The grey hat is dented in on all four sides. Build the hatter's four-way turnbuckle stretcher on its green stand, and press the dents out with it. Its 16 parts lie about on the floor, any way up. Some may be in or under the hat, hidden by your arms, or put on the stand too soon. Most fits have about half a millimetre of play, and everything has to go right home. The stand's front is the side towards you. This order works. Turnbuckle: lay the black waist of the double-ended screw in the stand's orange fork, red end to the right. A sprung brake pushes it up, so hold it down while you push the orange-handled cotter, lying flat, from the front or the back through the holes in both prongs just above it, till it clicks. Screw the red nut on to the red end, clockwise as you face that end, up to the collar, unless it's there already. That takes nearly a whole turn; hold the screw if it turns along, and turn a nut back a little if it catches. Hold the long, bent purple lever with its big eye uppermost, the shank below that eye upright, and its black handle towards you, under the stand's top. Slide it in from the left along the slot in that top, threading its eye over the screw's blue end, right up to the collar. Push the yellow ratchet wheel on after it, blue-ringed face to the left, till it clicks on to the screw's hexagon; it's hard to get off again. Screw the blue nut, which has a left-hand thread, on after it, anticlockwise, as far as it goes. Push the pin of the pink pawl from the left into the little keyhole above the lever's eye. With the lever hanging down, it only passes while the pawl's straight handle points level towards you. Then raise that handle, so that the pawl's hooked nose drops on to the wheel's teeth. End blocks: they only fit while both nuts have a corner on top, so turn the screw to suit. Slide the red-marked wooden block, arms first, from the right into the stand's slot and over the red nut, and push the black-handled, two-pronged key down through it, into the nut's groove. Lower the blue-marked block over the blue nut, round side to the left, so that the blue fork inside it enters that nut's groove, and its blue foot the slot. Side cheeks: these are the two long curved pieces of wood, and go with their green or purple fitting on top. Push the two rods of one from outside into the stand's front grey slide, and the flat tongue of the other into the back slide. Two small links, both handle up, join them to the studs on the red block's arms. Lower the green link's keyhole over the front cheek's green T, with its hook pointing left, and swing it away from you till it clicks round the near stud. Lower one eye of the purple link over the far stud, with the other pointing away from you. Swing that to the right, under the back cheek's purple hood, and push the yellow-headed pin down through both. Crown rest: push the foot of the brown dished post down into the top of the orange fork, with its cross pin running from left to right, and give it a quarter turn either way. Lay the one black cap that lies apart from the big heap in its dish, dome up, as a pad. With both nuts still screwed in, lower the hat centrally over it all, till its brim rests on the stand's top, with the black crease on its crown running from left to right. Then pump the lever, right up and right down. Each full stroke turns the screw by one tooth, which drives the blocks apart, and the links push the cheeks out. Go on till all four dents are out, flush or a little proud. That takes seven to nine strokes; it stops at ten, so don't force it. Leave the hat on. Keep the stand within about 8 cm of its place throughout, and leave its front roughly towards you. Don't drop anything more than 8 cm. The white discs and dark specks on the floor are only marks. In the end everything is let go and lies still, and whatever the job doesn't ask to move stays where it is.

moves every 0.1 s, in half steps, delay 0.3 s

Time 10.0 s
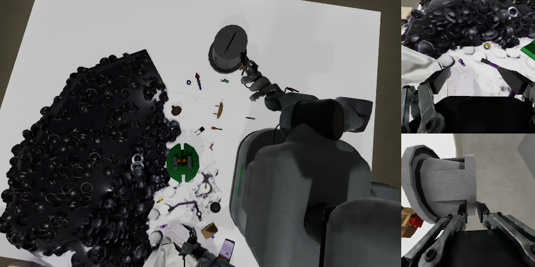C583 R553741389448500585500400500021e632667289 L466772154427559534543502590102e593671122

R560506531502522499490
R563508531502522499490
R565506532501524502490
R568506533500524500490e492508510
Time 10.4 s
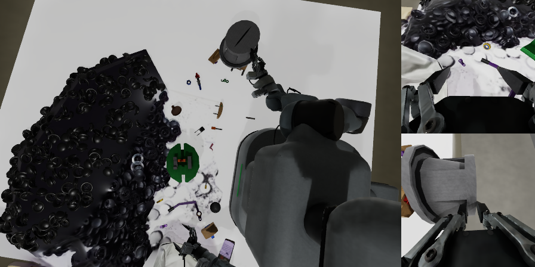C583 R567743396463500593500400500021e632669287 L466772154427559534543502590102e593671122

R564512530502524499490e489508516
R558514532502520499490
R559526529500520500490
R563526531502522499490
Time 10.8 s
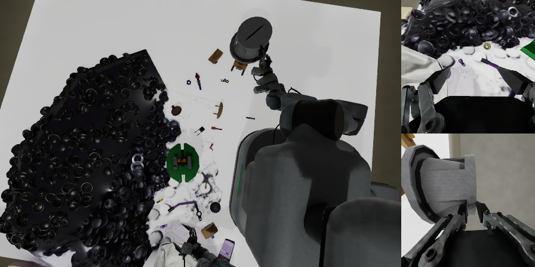C583 R581745402480500598500400500021e630671287 L466772154427559534543502590102e593671122

R561528530500522500490
R562528527500522500490e471524521
R563530529502522499490e468524525
R553530528501520497490
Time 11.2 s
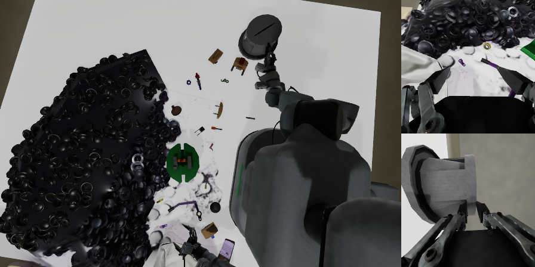C583 R592750408494500600500400500021e625676289 L466772154427559534543502590102e593671122

R534520516500512500490
R527520513500510500490
R529524512502510499490
R525524513502510499490
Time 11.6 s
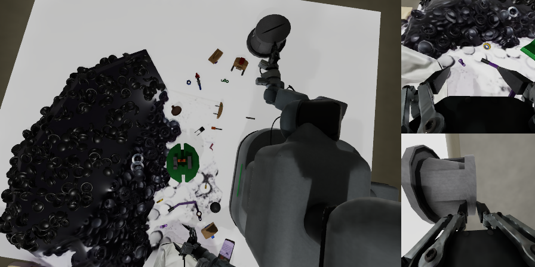C583 R603756413508500600500400500021e619680292 L466772154427559534543502590102e593671122

R523516509500508500490
R513514506
R505516504
R501516502
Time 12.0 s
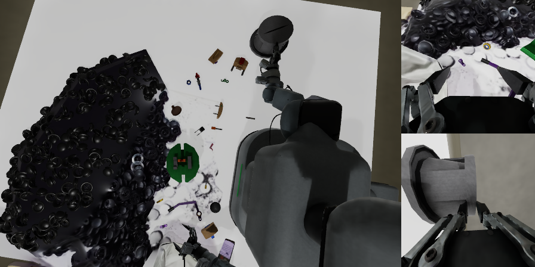C583 R608761415514500599500400500021e613684294 L466772154427559534543502590102e593671122

R501512502
R501510502e486504516
R501510502e486504516
R498512501
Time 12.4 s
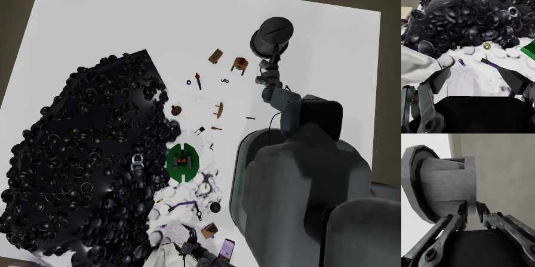C583 R609764416516500599500400500021e610686296 L466772154427559534543502590102e593671122

R500508500
hold
hold
hold
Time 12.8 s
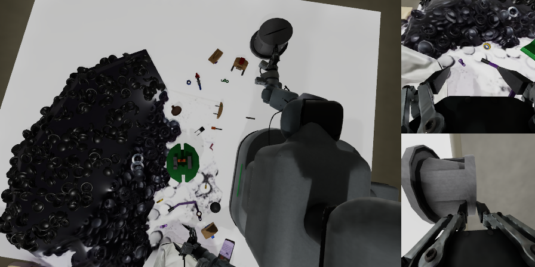C583 R609766416516500599500400500021e607687298 L466772154427559534543502590102e593671122

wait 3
R500504500
R500510500
R499510498
R502510499
R502512499502500499490
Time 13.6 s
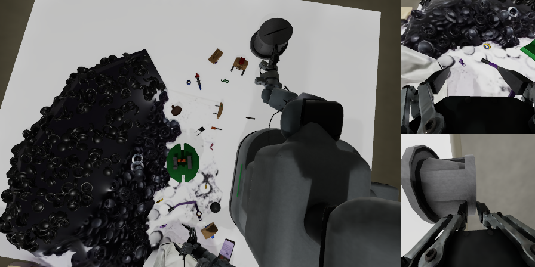C583 R609767416516500599500400500021e606688298 L466772154427559534543502590102e593671122

R502510499
R502506499
hold
hold
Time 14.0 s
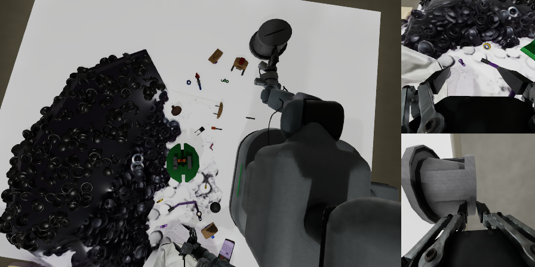C583 R609769416515499599500400499021e602689299 L466772154427559534543502590102e593671122

hold
R500500500500500500514
R500500500500500500512
R500500500500500500510
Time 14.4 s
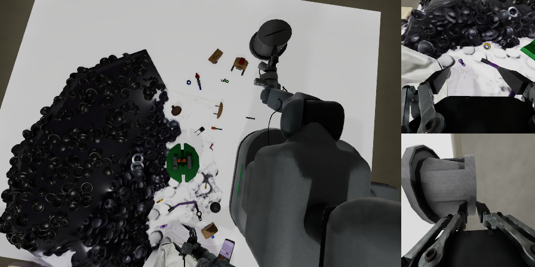C583 R609769416516499599500400499021e601689299 L466772154427559534543502590102e593671122

hold
hold
hold
hold
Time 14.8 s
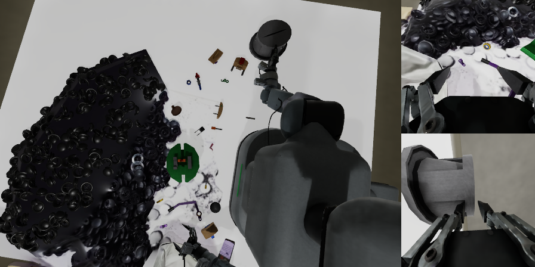C583 R609769416516499599500400499032e602689299 L466772154427559534543502590102e593671122

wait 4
R495502473
R487502446
R467506448491506508500
R444504467485510517500
R424496484483510522500
R424500484483512522500
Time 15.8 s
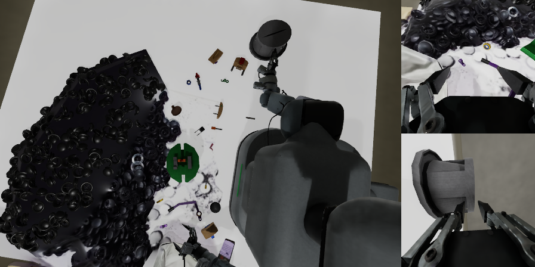C583 R608770409517501599500400501032e605689295 L466772154427559534543502590102e593671122

R428500484483514522500
R425500483483514522500e507496503
R427500485482512521500e503496512
R420498486484508520500
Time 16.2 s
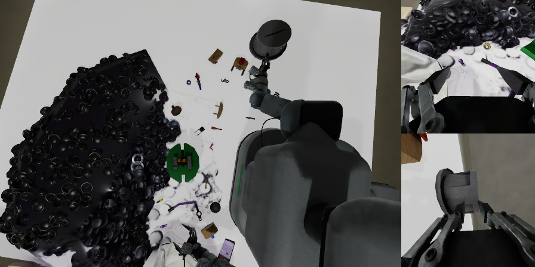C583 R595772404525516595513402514032e610688289 L466772154427559534543502590102e593671122

R427502482482512521500
R427502482482514521500
R427502485482514521500e483506522
R425504483481514522500e500478590
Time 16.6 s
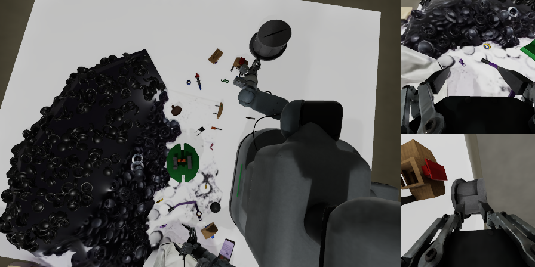C583 R582774400531533589528407525032e609688290 L466772154427559534543502590102e593671122

R421496488484510520500
R421494488485508517500
R424502482483510518500
R425500486484510520500
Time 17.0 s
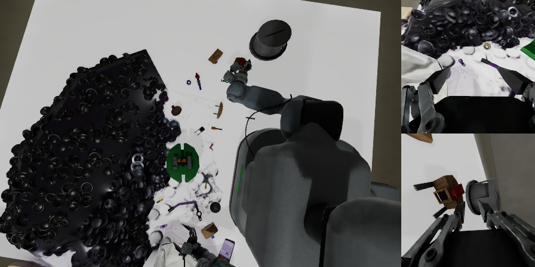C583 R569776396535550579545417533032e606687297 L466772154427559534543502590102e593671122

R427500485484512520500e471490551
R428502484483512518500e469490548
R426498488483510518500
R428502484481512519500
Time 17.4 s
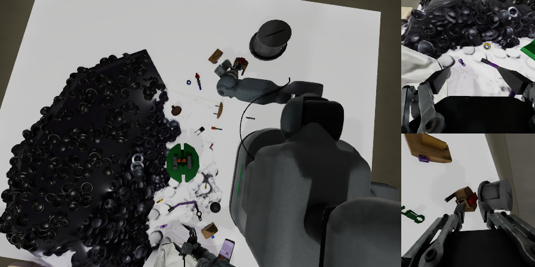C583 R555777391534565568559429538032e603684311 L466772154427559534543502590102e593671122

R429502486484514520500
R429500488484514520500
R433504483481514519500e465494531
R434500490483514518500e466490533
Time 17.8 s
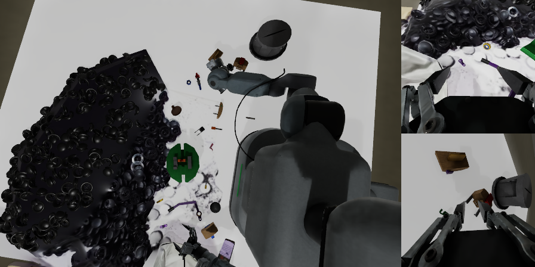C583 R540779387530578555572444541032e596683318 L466772154427559534543502590102e593671122

R436502488485512517500
R435506484483514518500
R433506481481514519500e467492526
R431504484481514519500e469484536
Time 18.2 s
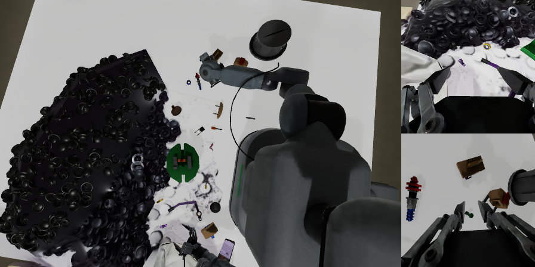C583 R526780383523588541582460540032e589683323 L466772154427559534543502590102e593671122

R435502491483512518500
R438506485483514518500
R463504490489510509500e483484525
R469504491491506508500e486476535
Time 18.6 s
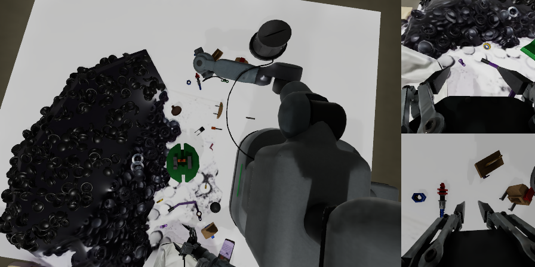C583 R512781379514596526591477536032e582682327 L466772154427559534543502590102e593671122

R470504498491506508500
R468506490489506509500
R471502492494506509500e491482523
R483500496496504505500e497472533
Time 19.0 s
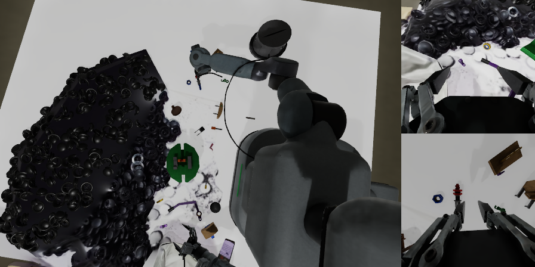C583 R503782377507598517594488531032e578680331 L466772154427559534543502590102e593671122

R493504504498500501500
R492512498497502502500
R491512496
R491510496498502504500e493478523
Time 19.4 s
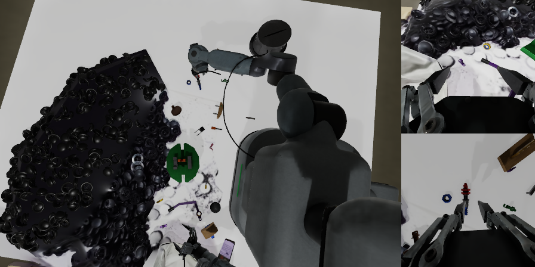C583 R499783375503599512596494528032e576677334 L466772154427559534543502590102e593671122

R489510498498502504500e494474528
R496508505498500501500
R492508495
R496504498
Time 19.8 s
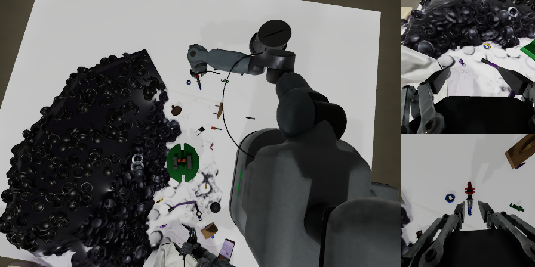C583 R496785374501600510596497526032e574676336 L466772154427559534543502590102e593671122

Re496492509
Re498490508
R500498504
hold
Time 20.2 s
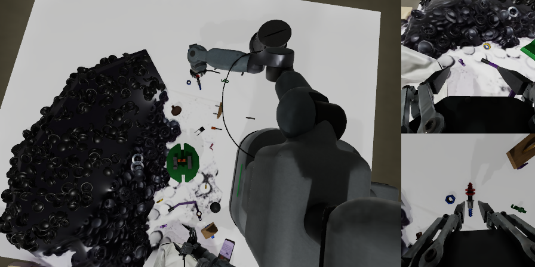C583 R496786374500600509596498526032e573674338 L466772154427559534543502590102e593671122

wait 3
R499516503497504499491
R500530504494506502491
R503526501496504500494
R505522504e485492510
